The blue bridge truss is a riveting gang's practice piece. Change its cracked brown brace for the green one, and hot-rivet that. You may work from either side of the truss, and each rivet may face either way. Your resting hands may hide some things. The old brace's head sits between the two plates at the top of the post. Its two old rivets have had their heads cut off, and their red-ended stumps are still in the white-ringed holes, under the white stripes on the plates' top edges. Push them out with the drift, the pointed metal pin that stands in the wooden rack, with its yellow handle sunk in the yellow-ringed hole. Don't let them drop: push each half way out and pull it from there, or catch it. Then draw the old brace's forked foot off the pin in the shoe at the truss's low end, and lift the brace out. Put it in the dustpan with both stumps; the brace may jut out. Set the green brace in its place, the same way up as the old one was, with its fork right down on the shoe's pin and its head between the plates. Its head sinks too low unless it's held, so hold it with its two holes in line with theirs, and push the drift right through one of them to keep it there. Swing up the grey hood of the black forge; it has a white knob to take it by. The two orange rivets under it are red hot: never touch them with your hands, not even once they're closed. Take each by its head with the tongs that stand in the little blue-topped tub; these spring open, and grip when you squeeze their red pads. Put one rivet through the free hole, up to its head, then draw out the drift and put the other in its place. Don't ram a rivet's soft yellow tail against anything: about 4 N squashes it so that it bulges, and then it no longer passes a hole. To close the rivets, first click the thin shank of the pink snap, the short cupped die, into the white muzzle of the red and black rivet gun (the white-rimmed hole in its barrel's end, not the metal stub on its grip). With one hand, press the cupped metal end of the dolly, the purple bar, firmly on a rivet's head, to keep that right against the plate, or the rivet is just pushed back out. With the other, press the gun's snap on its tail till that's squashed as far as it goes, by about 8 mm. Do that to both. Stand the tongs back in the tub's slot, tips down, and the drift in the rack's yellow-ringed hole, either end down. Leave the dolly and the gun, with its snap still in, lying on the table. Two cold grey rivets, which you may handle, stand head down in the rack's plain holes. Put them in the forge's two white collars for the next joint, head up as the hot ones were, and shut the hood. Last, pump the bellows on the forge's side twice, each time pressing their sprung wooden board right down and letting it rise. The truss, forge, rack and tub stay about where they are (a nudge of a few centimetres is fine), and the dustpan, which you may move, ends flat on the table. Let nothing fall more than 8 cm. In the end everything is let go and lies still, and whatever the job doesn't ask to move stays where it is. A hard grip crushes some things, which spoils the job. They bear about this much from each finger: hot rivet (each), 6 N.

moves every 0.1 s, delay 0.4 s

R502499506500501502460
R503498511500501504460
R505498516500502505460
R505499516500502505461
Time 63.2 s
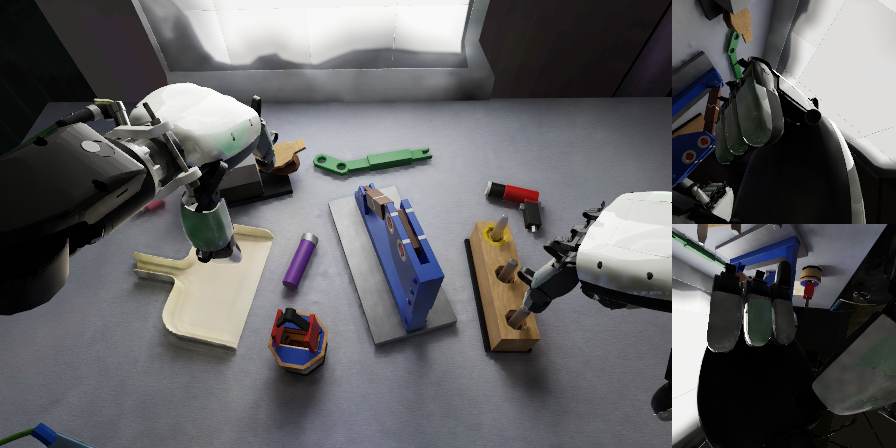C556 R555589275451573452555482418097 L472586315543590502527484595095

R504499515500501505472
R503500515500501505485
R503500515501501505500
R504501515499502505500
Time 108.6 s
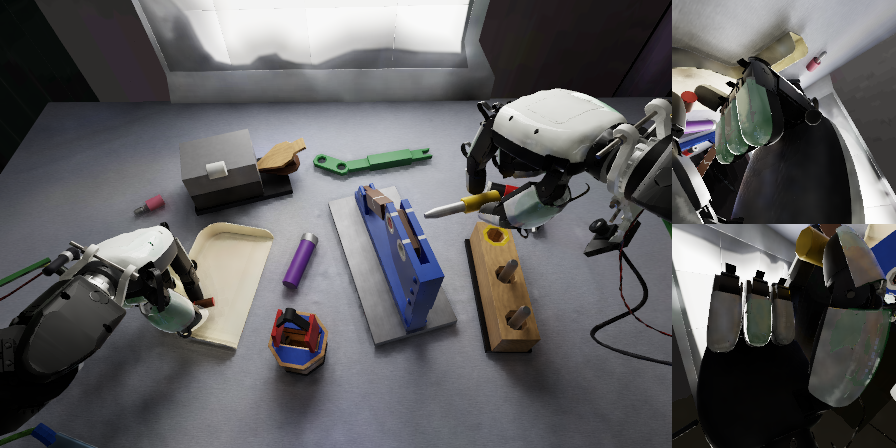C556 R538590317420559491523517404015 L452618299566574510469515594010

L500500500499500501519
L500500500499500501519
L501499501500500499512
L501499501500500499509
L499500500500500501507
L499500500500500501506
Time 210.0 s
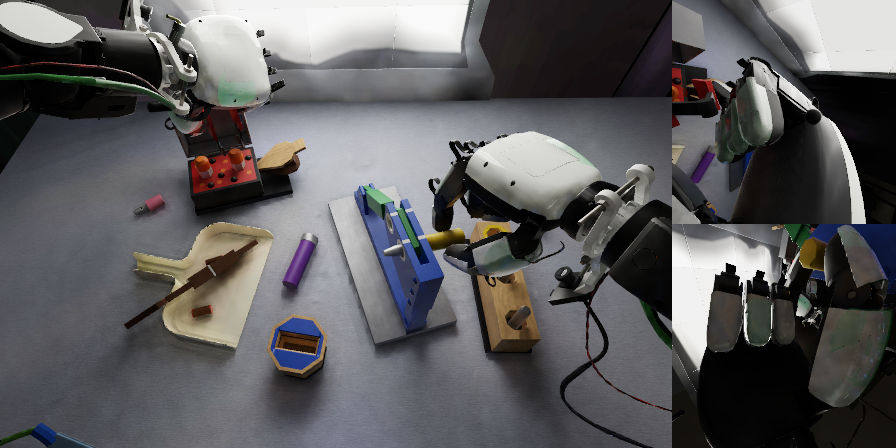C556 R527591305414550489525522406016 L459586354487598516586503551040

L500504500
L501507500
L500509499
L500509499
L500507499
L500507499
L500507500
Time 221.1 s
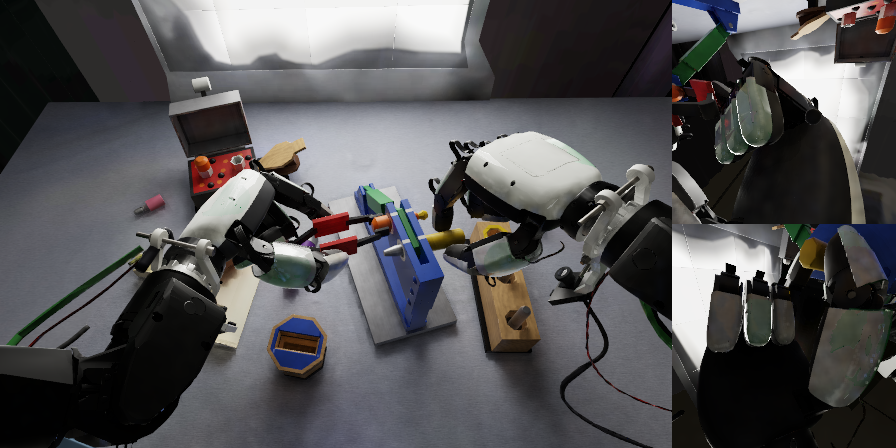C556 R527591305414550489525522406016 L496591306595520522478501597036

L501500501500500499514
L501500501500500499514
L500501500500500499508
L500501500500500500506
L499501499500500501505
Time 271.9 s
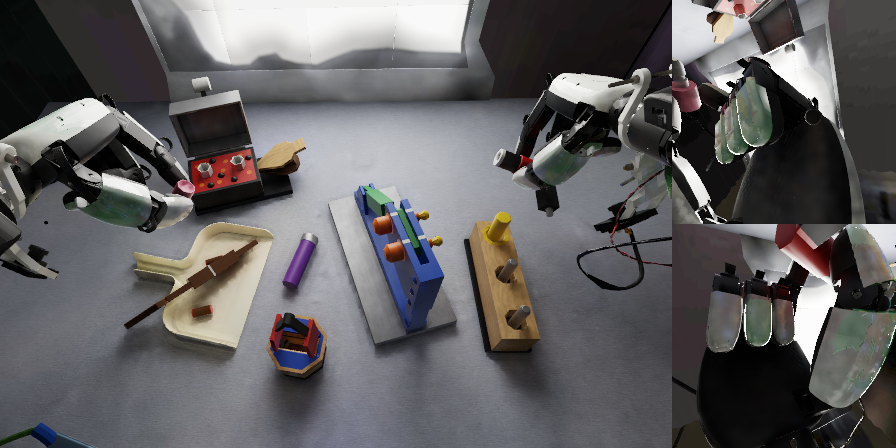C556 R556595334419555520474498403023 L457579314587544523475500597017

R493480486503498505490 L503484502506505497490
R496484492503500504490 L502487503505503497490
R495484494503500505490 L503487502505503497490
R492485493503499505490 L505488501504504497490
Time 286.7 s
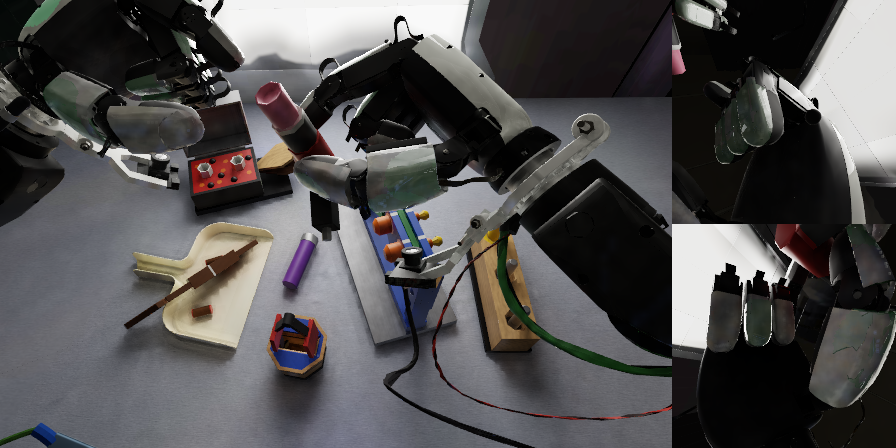C556 R494550301409462485509516402023 L478538302574463444547469582033

R518500499500503496490 L500503499502501502500
R517499499500503496490 L500502499503500501500
R518500500499504495490 L500502499503500501500
R511500499499502497490
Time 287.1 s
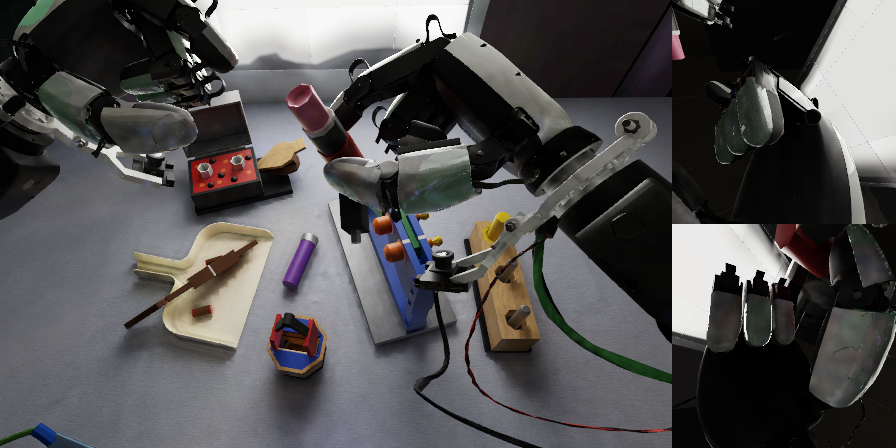C556 R500550300407466489506516401023 L477539302574465442548467581034

R511499499501502497490 L500502499502501502500
R513499500501503496490 L500503498504501503500
R516499500501504495490 L500503499506501503500
R517499501501504496490 L500503499506502503500
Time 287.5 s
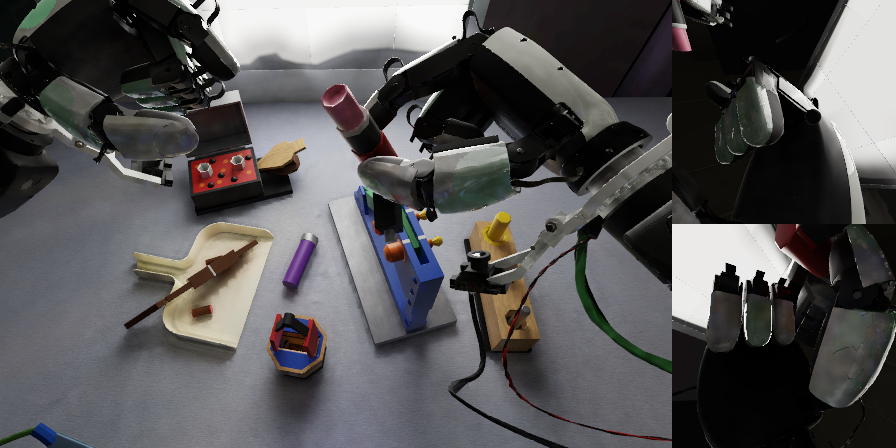C556 R505551300405471493503515401023 L477540301574468441549466580034

R517498501502504496490 L500503498506502503500
R517499500502504495490 L500503498506501502500
R512500500501502496490 L500501499504501501500
R512500501501502496490 L500502499504501502500
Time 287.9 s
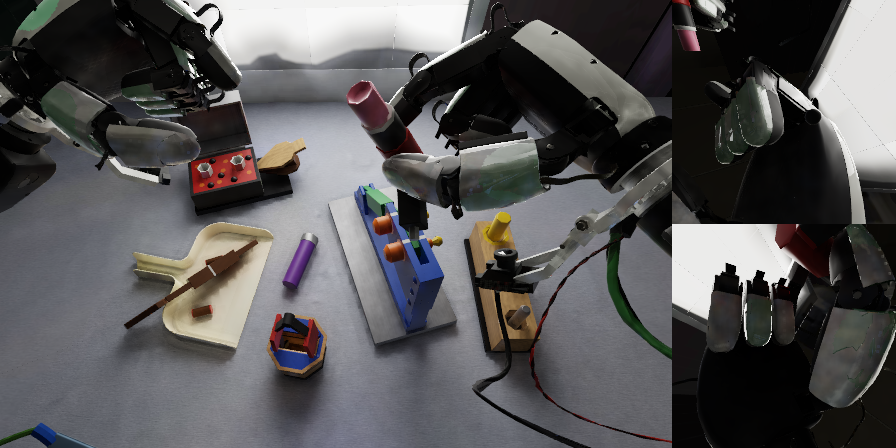C556 R510550300403476497499516401023 L477542301575475438552464577034

R514501502502503495490 L501504499505501503500
R516500502502504495490 L501504498506501503500
R517500503503504495490 L501504498507502503500
R516500503503504494490 L500504498507502503500
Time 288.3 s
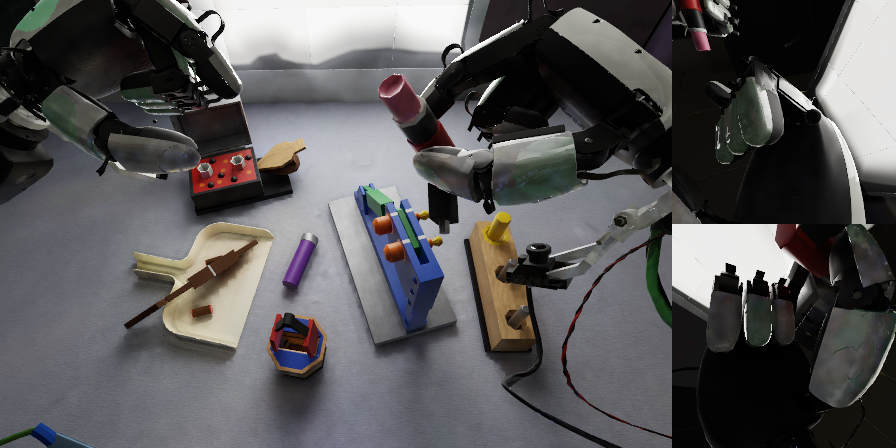C556 R515549301402481500496518402023 L477543300574482436554460574034

R511501502502503496490 L500502500504501502500
R510501502502502496490 L501503500505501502500
R512502504502503495490 L502505499507501503500
R515502506503503494490 L502505499507502503500
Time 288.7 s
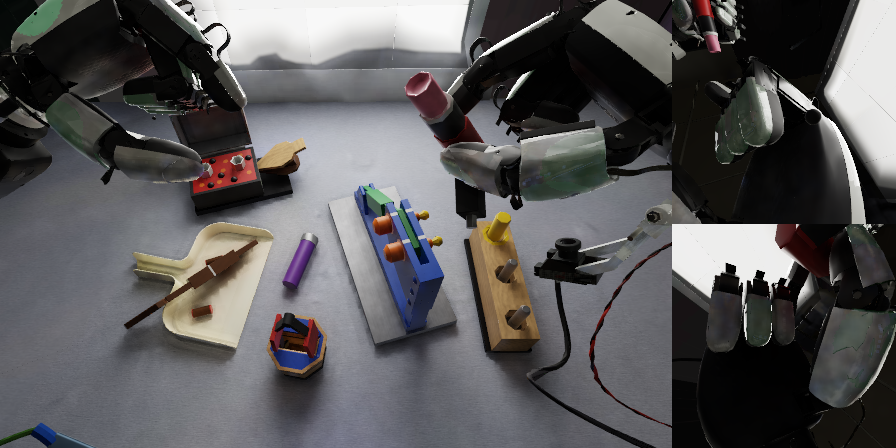C556 R521549302401487504493522403023 L477545299574491433557457570034

R515501506504503494490 L502505499507502503500
R513502505503503494490 L501504500506501502500
R513503506503503494490 L502505500507501502500
R513504508503503493490 L503506500509502503500
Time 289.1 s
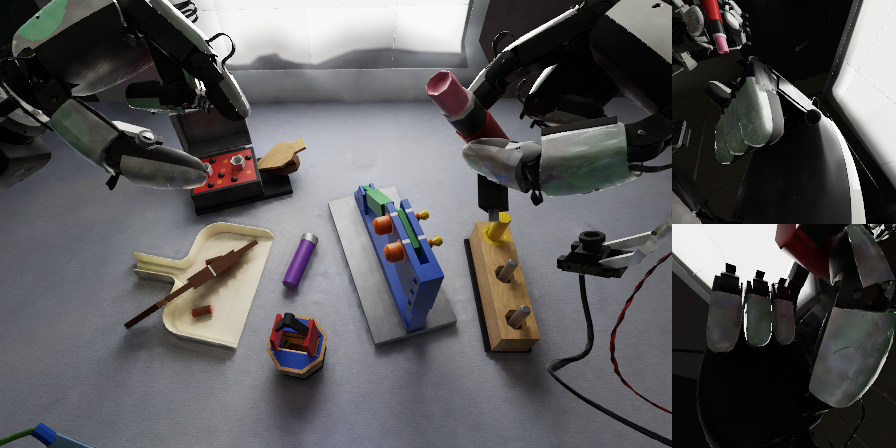C556 R525550303401493507491526404023 L477547299573499432560454565034

R515505509504503492490 L503507500509502504500
R514504508504503493490 L503506500508501503500
R513506508504502493490 L504507501508501504500
R512507509503502492490 L504509501509502504500
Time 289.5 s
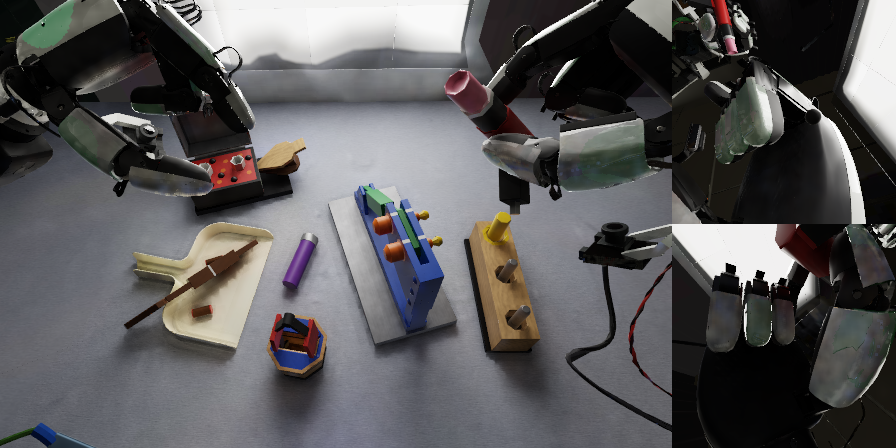C556 R529550305401500510490530405023 L478549299572509431563450560034

R512509510503502491490 L505510501510502504500
R508506507503501494490 L504507501508501503500
R507508506503501494490 L505507501507502503500
R507510507502501492490 L505509502508502504500
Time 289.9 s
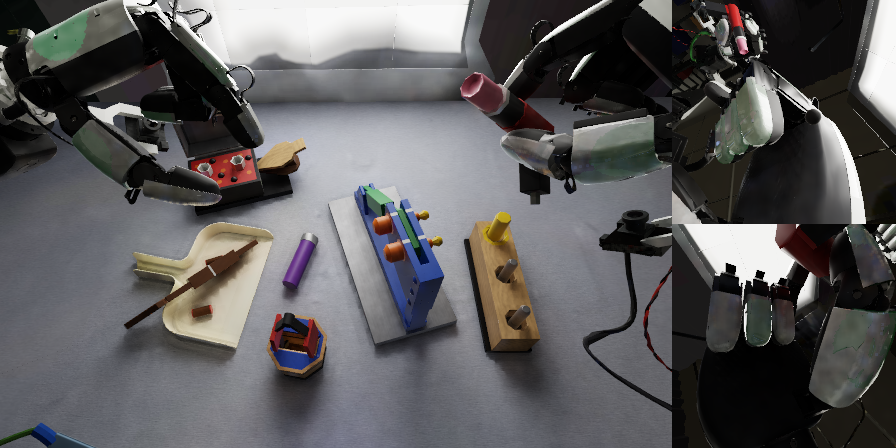C556 R533552308401508513490536407023 L479552299570520432567448553034

R508512508502500491490 L507512502510502505500
R505508506502500494490 L505508502507501503500
R505510506502500494490 L505508502507501503500
R504513506502500493490 L506512503508502505500
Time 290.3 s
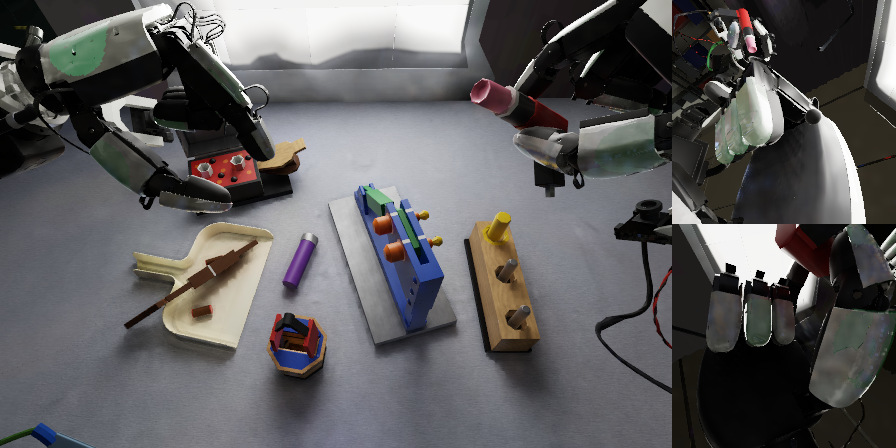C556 R538555311403518516492541409023 L480556299567533434571445544034

R505515507501500491490 L507513503509502505500
R503512505501499493490 L506509503507502503500
R502511504501499494490 L505509502506502504500
R503513504501499494490 L505512503508502505500
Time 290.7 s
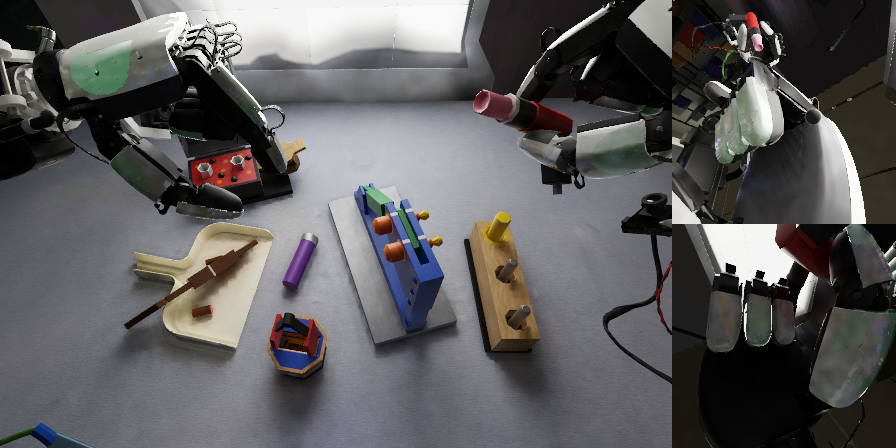C556 R540558314405526517496544410023 L481561300564545437575445536034

R503515504500499493490 L506513504509502505500
R503514504500499493490 L506511502507502504500
R502514504500499494490 L506512502506502504500
R501515503501499493490 L505513503507502505500
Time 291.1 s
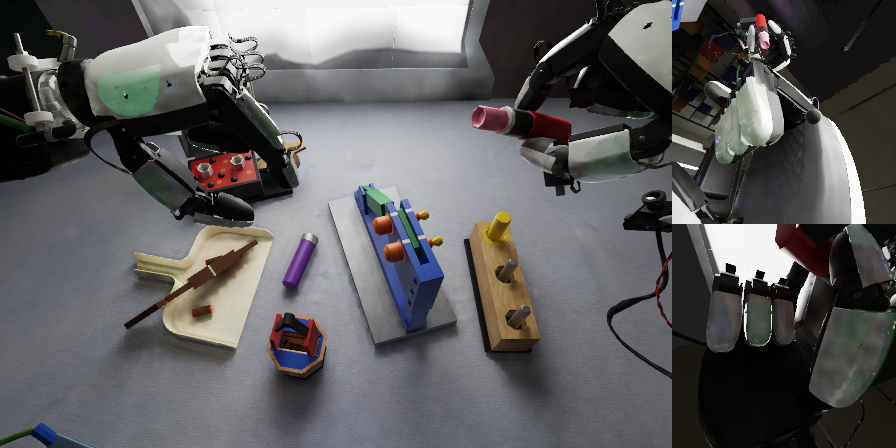C556 R542562316408535517501546411023 L483565301559556441579446528034

R501516503500499493490 L505514503508502505500
R500515502500499494490 L505512503507502504500
R501515502500498494490 L505512502506502505500
R501515502500498494490 L505513503507503505500
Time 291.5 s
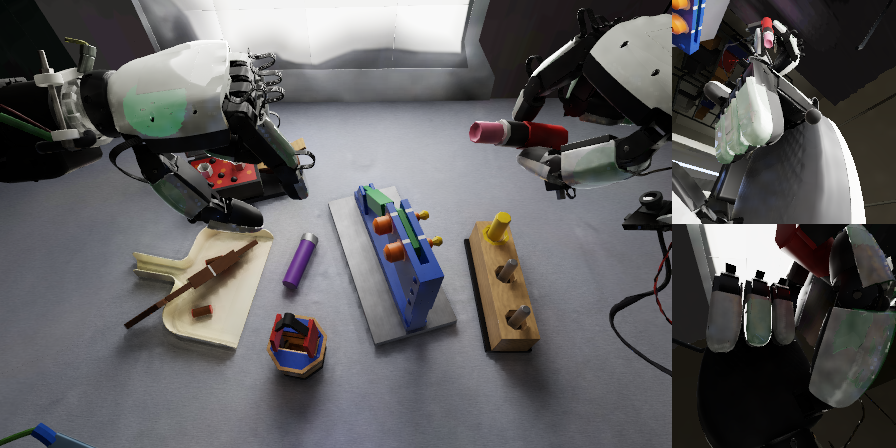C556 R543567318411543517505547412023 L484571303553566447584449521034

R501516501500498493490 L505513503508503505500
R501516501499499494490 L505513503507503504500
R499516500499498495490 L504513503507502505500
R500515500499498494490 L504514503507503505500
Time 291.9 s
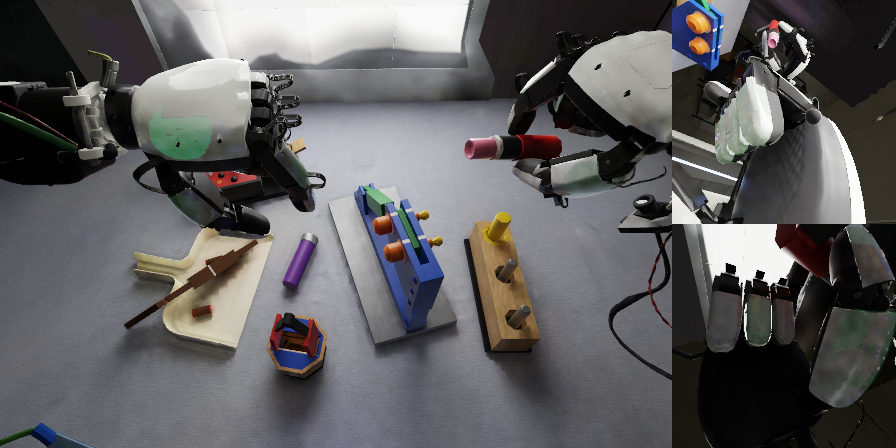C556 R544572319415549516511546412023 L485576304547575453588454513034

R500516500499498494490 L503514504507503506500
R500514499499499495490 L503512503506503505500
R500514499500499495490 L503512504507503505500
R499514499499498495490 L502513504508503505500
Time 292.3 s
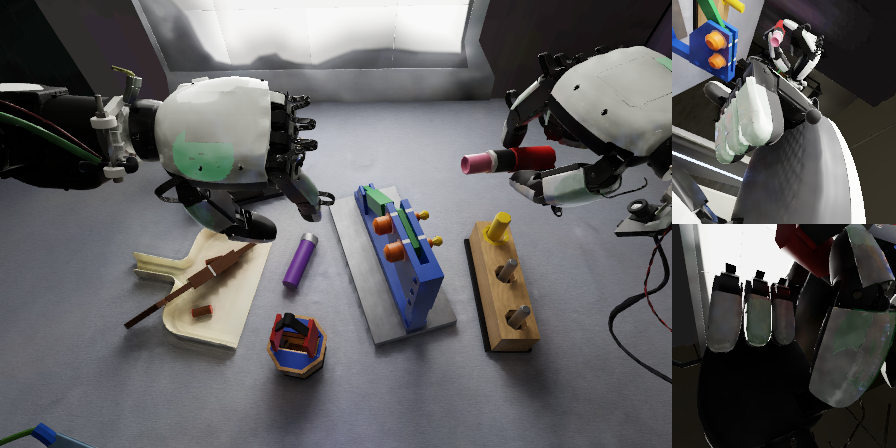C556 R544577320418556514516545412023 L486581305540583460591459505034

R500514499499498495490 L502514505508503505500
R500513499499499496490 L502512504506503505500
R499511499500499497490 L502513503506503505500
R498510499500499497490 L501513504507503505500
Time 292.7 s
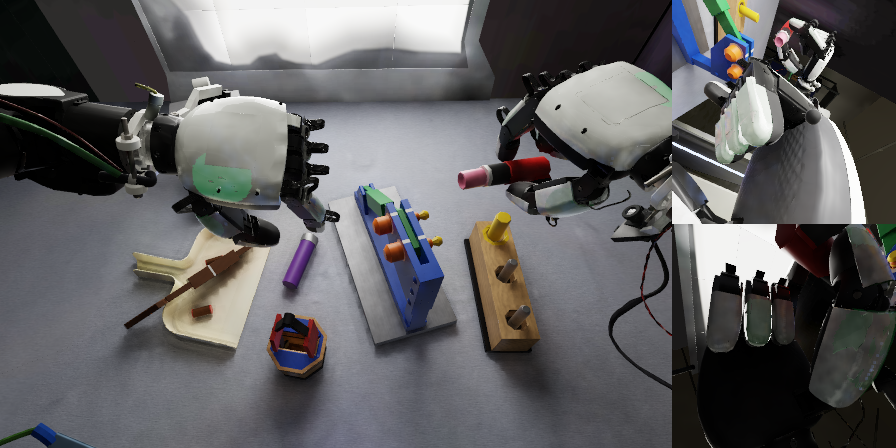C556 R544582320422562513520544412023 L486587307532589468594466497034

R498509499500499497490 L500514504507504506500
R497508498 L500513504506503505500
R496506498499499498490 L501512504506503505500
R495505498 L500512505507504505500
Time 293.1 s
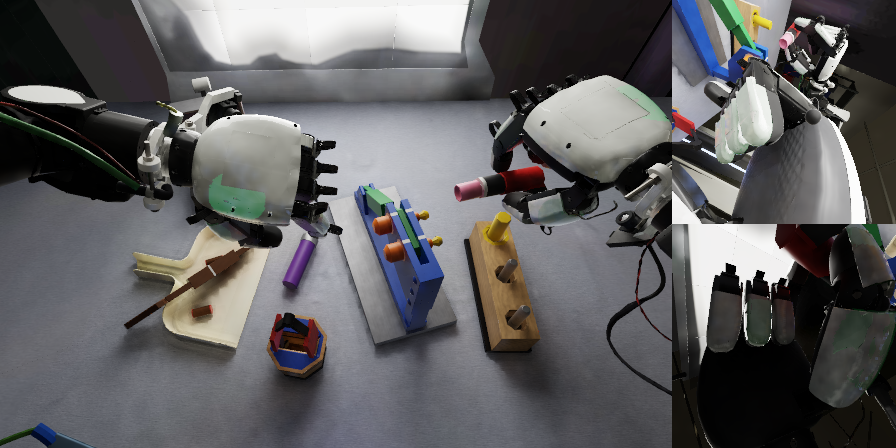C556 R544586320425565511523542412023 L486592309524594476596473490034

R494504498 L500512504507504506500
R494503498 L500511504505503505500
R496502498 L500507503503502503500
R497501498 L501507502503502502500
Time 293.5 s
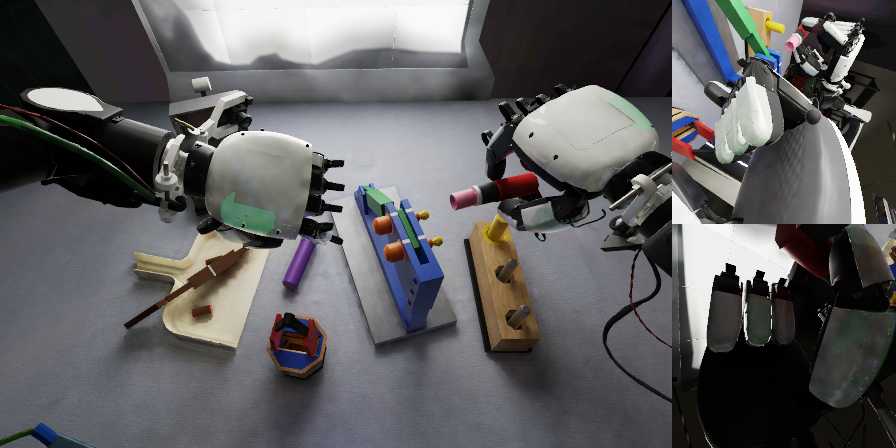C556 R543588319427567510526541413023 L486595310518597483597480485034

R497501499 L500508503505503503500
R497502499 L499509503505503504500
R496502498 L499508502504502504500
R496502498 L500507502503502503500
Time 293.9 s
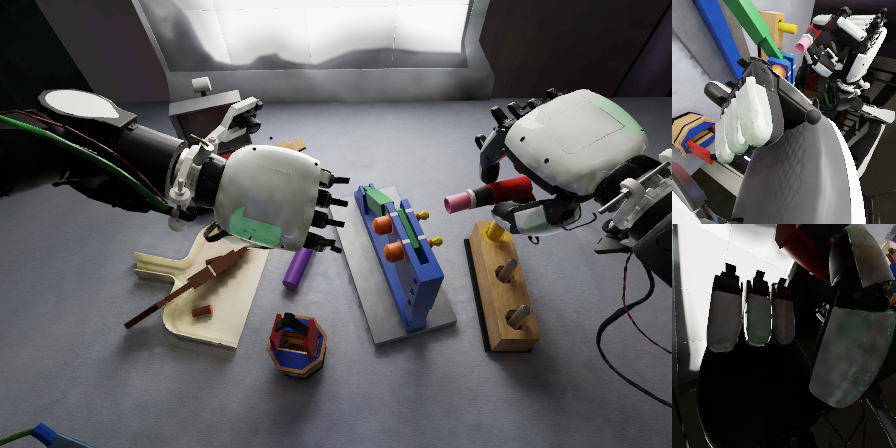C556 R542589319427568510526541412023 L485600312510599491597488478034

R497502498 L499507502503502503500
R497502498 L500506501503502502500
R498501498 L500506501503502502500
R498501498 L499506501502502502500
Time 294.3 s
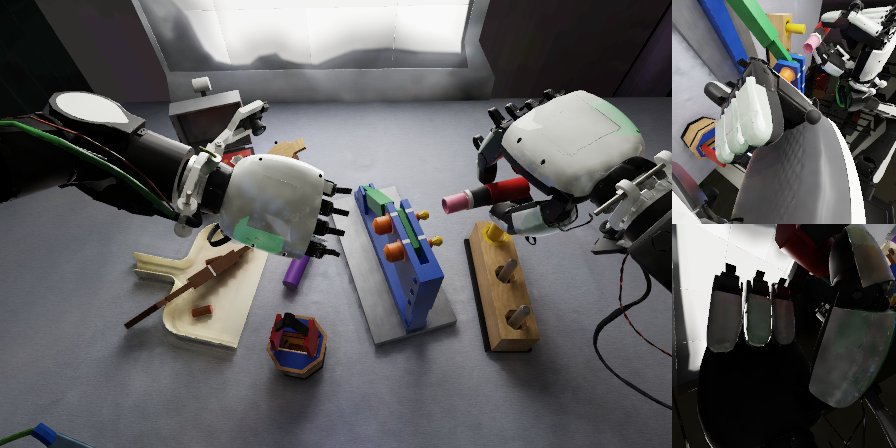C556 R541589319427568510526541412023 L485602314506600497597493475034

R498501498 L499506501502502503500
R498501498 L500506502503502503500
R498501499 L500505502503502502500
R499501499 L500505502503502502500
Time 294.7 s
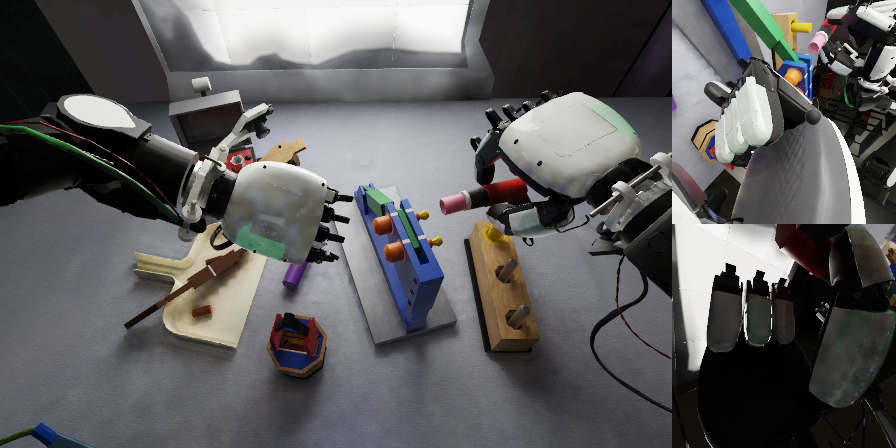C556 R541590319427568510526541412023 L484604315503600501596497472034

R499501499 L499506501502502503500
L499506502502501503500
R499501500 L500506502503501502500
L500505502502501502500
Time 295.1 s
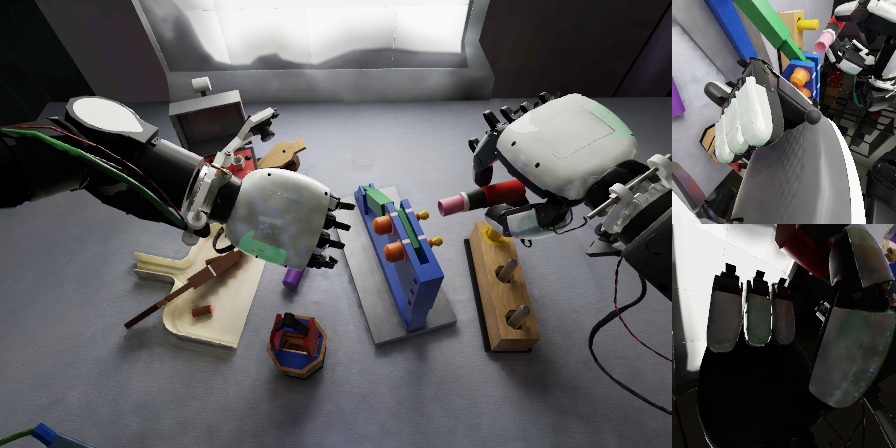C556 R540590318427568510526541413023 L484605315500600505595501469034

L499504500
L501502499
hold
hold
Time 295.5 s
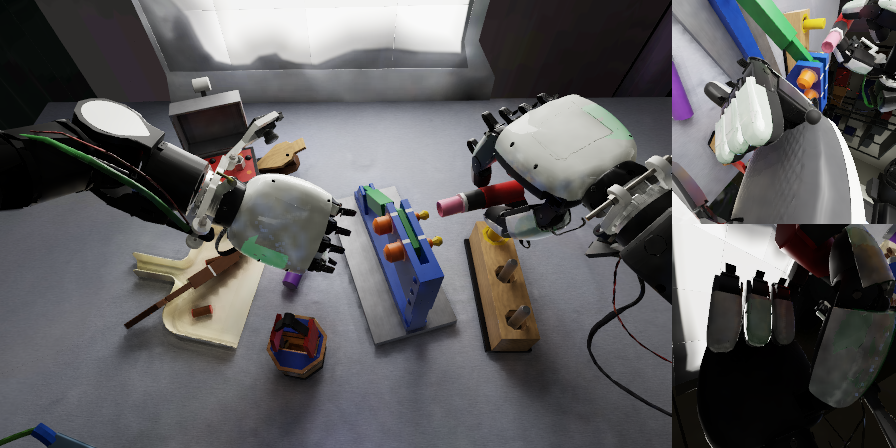C556 R540590318427568510526541413023 L484607316497600510594506467034

hold
L499510497
L499517496
L498520494
L499514496
L501511499
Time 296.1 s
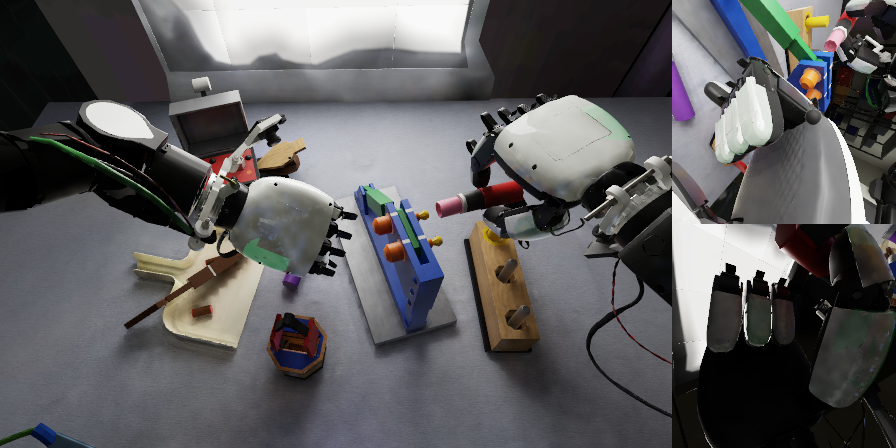C556 R540590318427568510526541413023 L484608316497599510594506467034

L501510502
L501510502
L501507500
L501506501
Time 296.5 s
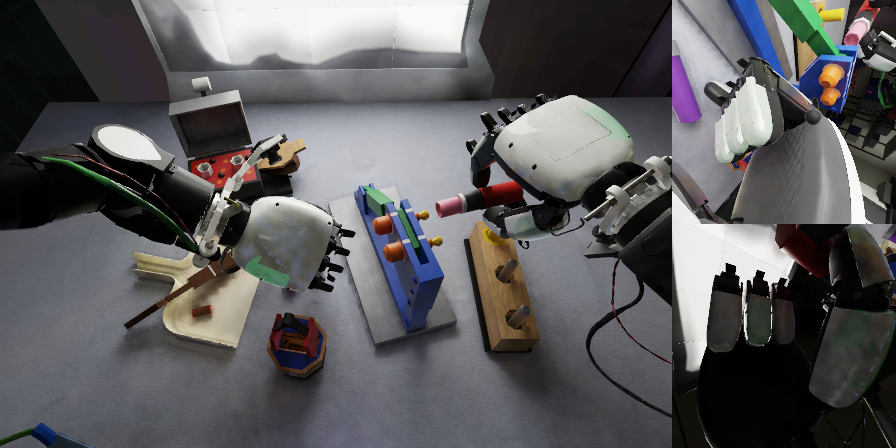C556 R540590318427568510526541413023 L483614315496599510594507467034

L501507502
L501508503
L502507502
L502504501
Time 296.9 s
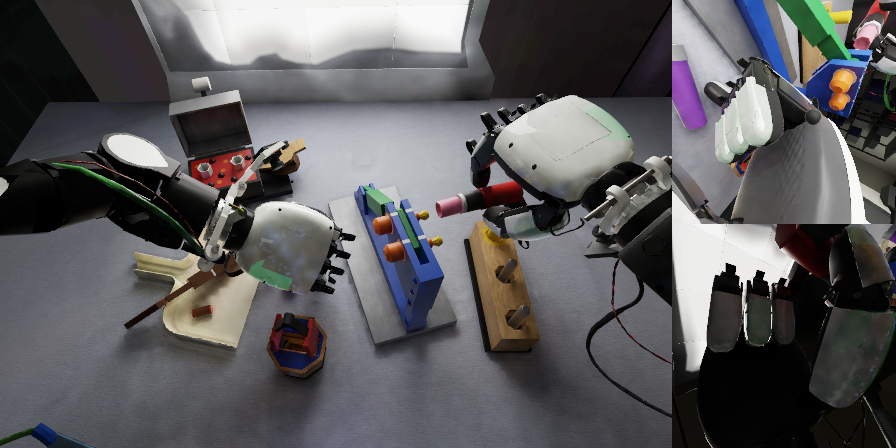C556 R540590318427568510526541413023 L483617315496599510594507467034

L502502500
L502501499
L502501499
L502501499
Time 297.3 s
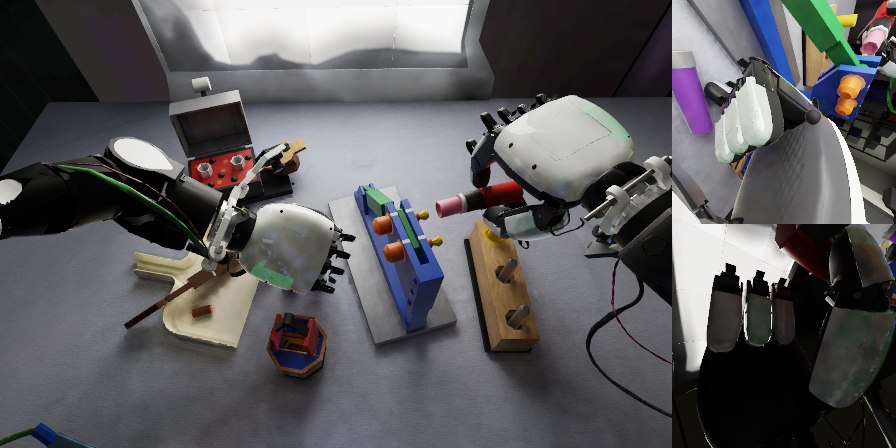C556 R540590318427568510526541413023 L483619317496599510594507467034

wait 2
L502503500501500500464
L502505499501500499464
L501503498500500499477
L499502498499500500483
L499501498499501501483
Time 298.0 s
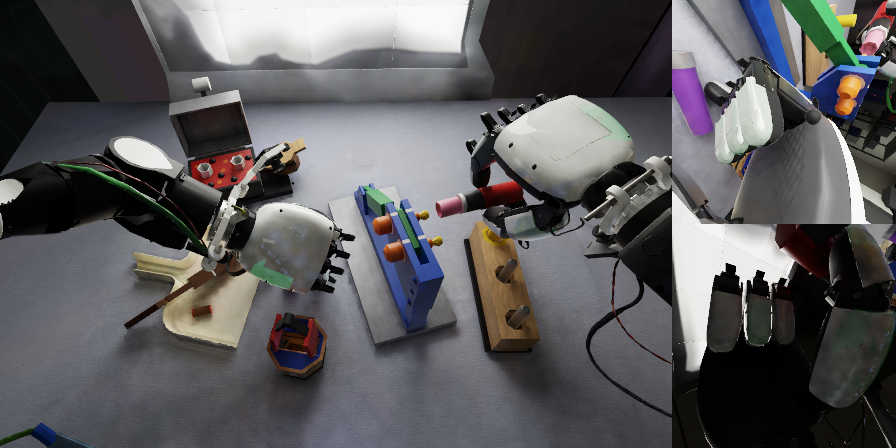C556 R540590318427568510526541413023 L483619317496599510594507467034

L500501498499501501483
L501501497
L500501497
L500501498
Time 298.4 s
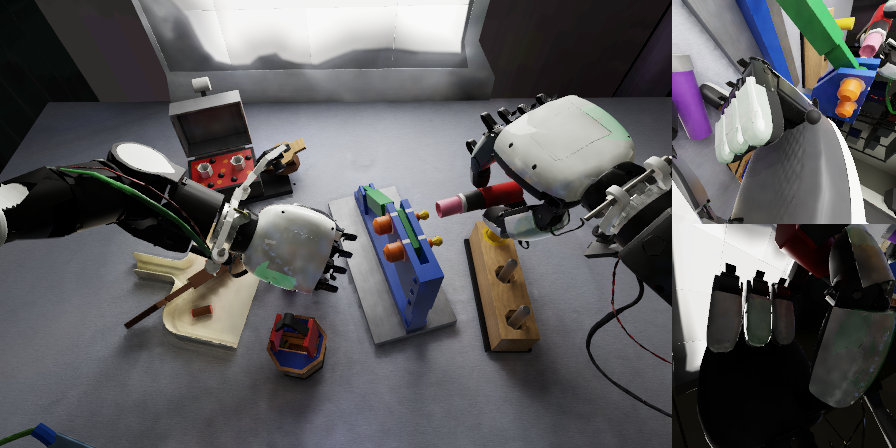C556 R540590318427568510526541413023 L484620317497599511595506468020

L500501498
hold
hold
L495480498
L490459496500501500490
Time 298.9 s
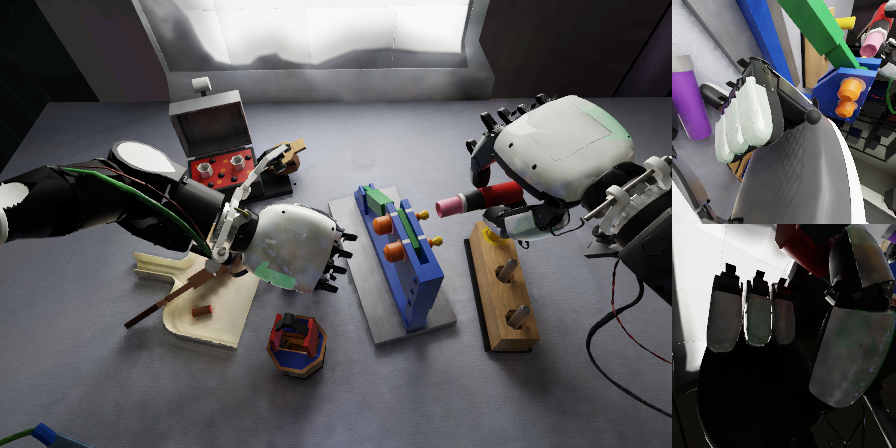C556 R540590318427568510526541413023 L484620317497599511594507468020

L492443502505507499490
L492434513511510498490
L493442514513511499490
L493450510512512500490
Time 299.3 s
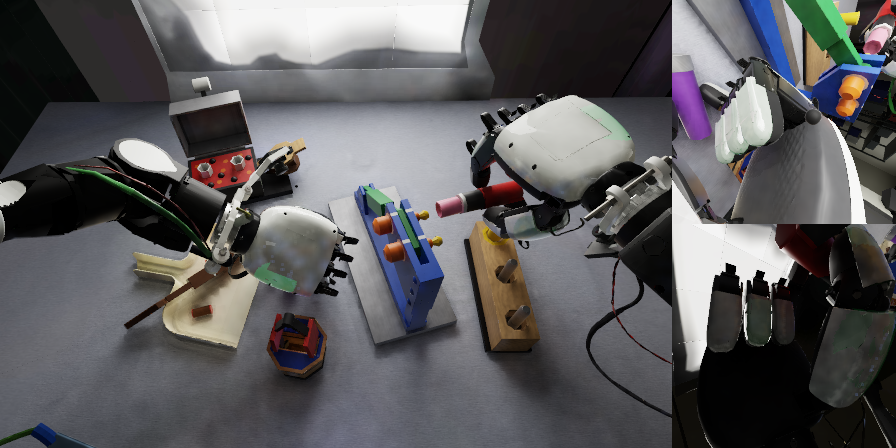C556 R540590318427568510526541413023 L484620316495599509594508467020

L496459506512513502490
L498464505512512503490
L501469504512512503490
L502473504512513503490
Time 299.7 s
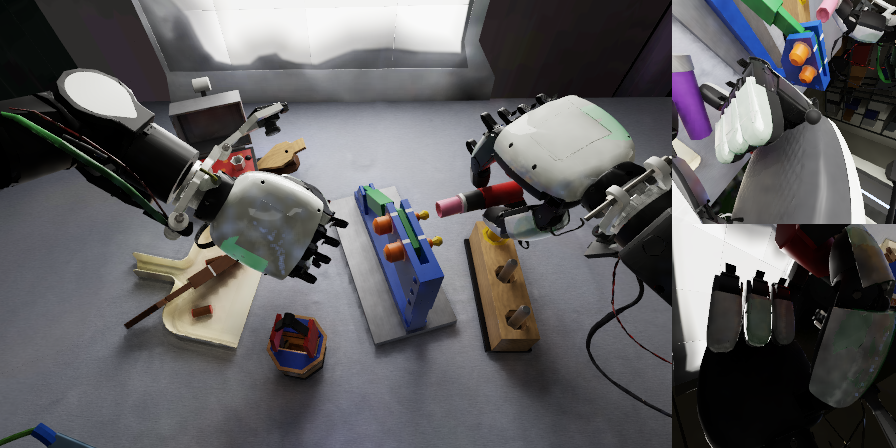C556 R540590318427568510526541413023 L482600315494598519586515452020

L506477502511513504490
L509480500510513505490
L513484497509514505490
L514487495508515505490
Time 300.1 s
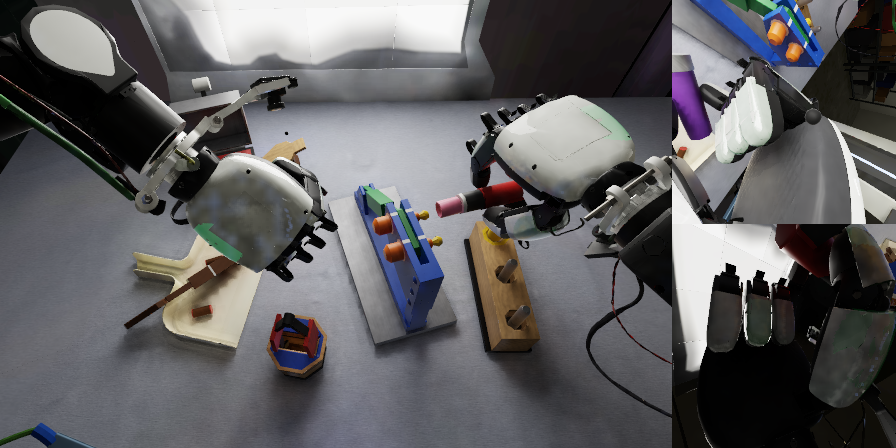C556 R540590318427568510526541413023 L481591316491594534574529439020

L518491492506516505490
L520493490505516506490
L522498486503516507490
L523501483501515506490
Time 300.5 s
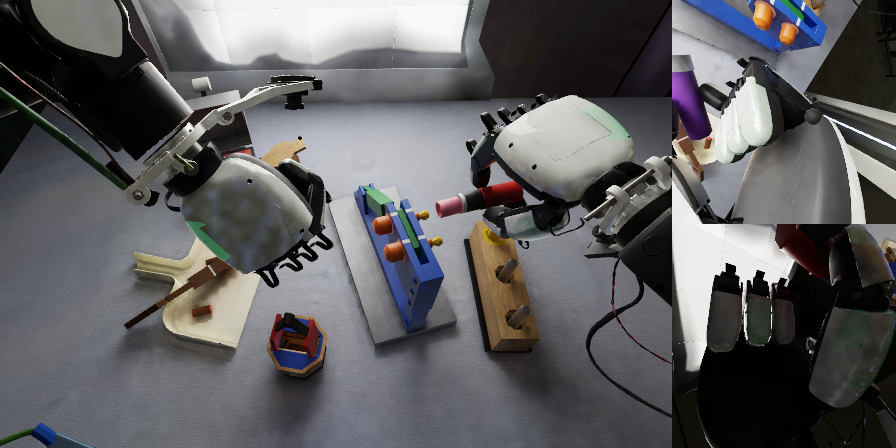C556 R540590318427568510526541413023 L482587315489587548558545432020

L518500487500510503490
L515500490500507502490
L513501492500506502490
L511501492500506502490
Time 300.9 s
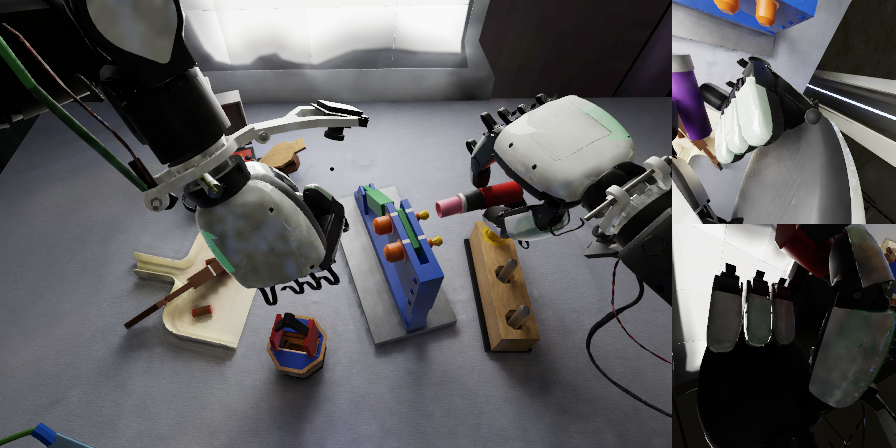C556 R540590318427568510526541413023 L488587311489583555537554425020

L511501493499506501490
L507499496499504500490
L506499500
L506500502
